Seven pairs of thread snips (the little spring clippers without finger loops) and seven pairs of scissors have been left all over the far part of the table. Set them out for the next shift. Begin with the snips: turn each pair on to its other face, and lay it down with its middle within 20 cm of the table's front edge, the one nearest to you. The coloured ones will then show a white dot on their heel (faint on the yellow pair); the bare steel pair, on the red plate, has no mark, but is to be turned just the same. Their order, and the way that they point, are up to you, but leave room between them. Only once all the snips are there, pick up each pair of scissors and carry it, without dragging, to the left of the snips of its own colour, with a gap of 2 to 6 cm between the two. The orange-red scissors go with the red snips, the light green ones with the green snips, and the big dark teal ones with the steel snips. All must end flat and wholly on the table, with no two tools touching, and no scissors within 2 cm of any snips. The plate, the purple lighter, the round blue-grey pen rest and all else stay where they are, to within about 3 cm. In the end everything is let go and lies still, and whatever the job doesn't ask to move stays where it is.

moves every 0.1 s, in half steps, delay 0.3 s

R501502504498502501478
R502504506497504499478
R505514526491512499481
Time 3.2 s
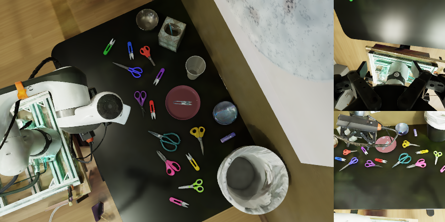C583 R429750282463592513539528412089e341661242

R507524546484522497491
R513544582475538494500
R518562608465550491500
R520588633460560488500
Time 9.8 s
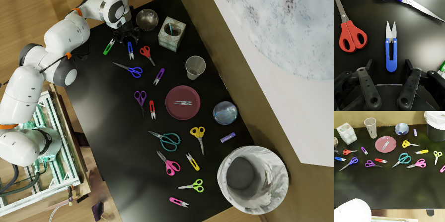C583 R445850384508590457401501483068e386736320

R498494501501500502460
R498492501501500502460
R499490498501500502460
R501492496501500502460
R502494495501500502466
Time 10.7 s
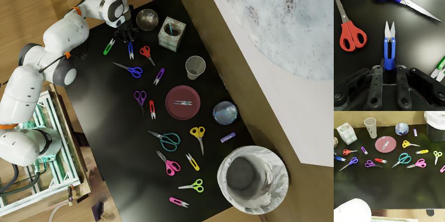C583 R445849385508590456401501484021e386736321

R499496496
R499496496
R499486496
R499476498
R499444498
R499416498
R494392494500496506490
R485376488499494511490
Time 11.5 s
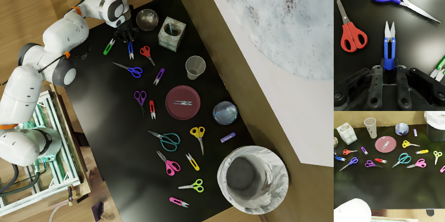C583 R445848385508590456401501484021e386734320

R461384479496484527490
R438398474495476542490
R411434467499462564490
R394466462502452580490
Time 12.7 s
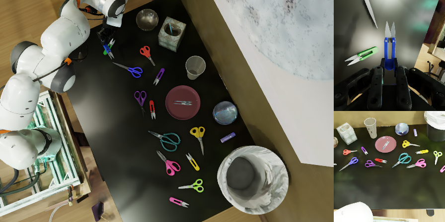C583 R413822375456578455452437439021e393716312

R385508465553466600490
R385506465558472601490
R390512468558480594490
R397518470558486590490
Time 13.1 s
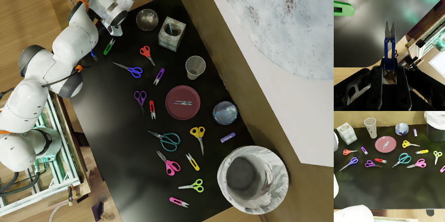C583 R393821370431557456503442419021e399719308

R416526478549492574490
R435530484540496560490
R461532492527500542490
R481530500517502526490
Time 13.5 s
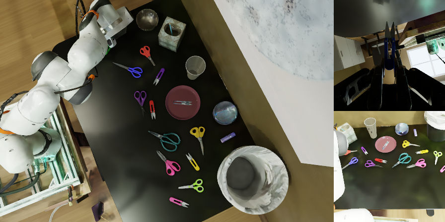C583 R375822364414531459534477409021e405727304

R498524505509502514490e499538504
R508518510504502507490e496528508
R515522514
R522528514
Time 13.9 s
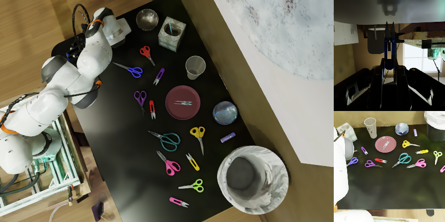C583 R367826361409517461539498408021e408735303

R538548519502500493490
R553564524502500489490
R564574527505498484490
R569582529507498477490
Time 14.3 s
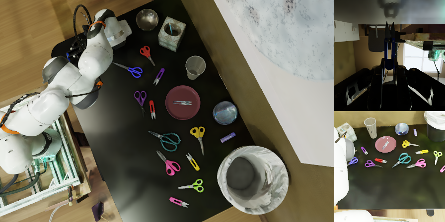C583 R367828362409516463538501407021e409737303

R571590529510498467490
R570590527512496460490
R561592524514496453490
R553590520517496450490
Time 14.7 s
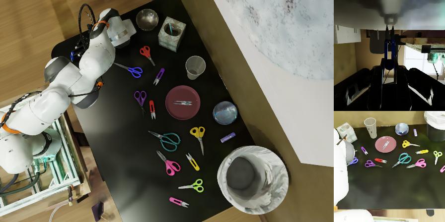C583 R373831365409519465536501407021e408741304

R542580513515494451490
R535566503512494456490
R528548495507494464490
R524536490506494473490
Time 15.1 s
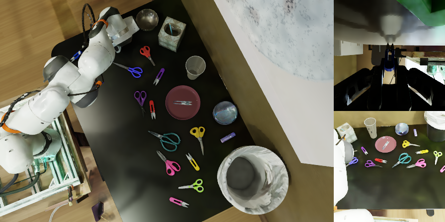C583 R380839369412536468535502406021e407740305

R523530486503494478490
R523528486502494482490
R523528486501494485490
R523528488499494485490
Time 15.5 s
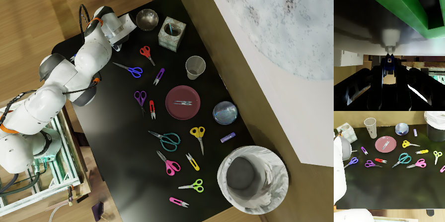C583 R381843371417546469536502407021e406735305

R518522490500496487490
R511514496499496492490
R506506498
hold
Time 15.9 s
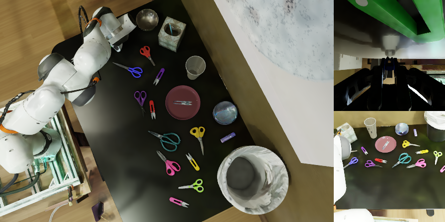C583 R383845369419550468537501407021e406733305

hold
hold
hold
hold
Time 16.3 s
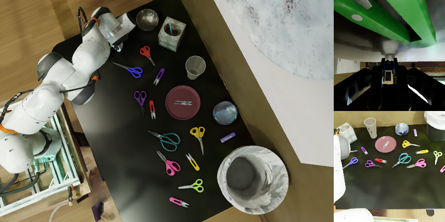C583 R384846369422553467538499408021e406733306

R499498503
R496498501
R496496501501500502514
R496494501501500502513
R496492501499500503513
R496490501499500503506
R494484502
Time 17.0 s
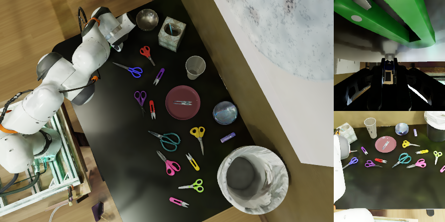C583 R384846369422553467539499408024e406733306

R494480502
R494458502
R494438502
R496420499502500499500
R493404498504498499500
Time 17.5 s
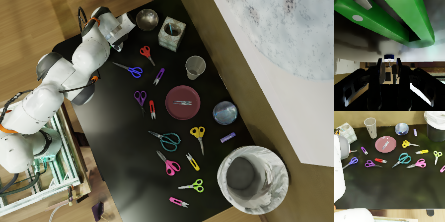C583 R384846369422553467539499408034e405732306

R501402496516496490500
R509406495528494482500
R523430492543490466523
R531450485554484454523
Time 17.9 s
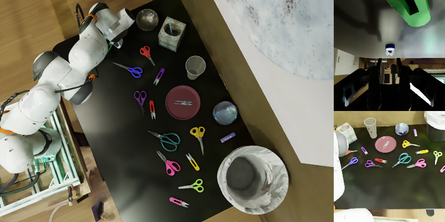C583 R386839370424556467540500408034e405725304

R535466478559476444520
R535474471560472439511
R534480469558468434500
R534482469557466432500
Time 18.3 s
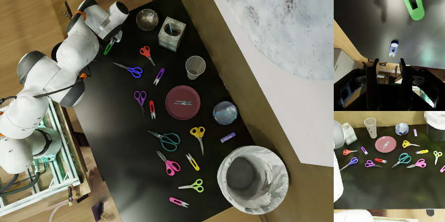C583 R393832375438576479546514413051e402707298

R535482471554464429500
R537482473549464428500e410418478
R536484475542468431500e403440506
R528486482535472435500
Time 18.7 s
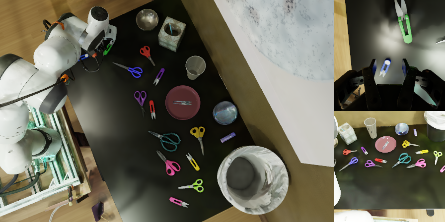C583 R402831376472596501566520428057e394690291

R512498492526482451500
R501514497518488466500
R494536502511496482500
R492556503506500492500
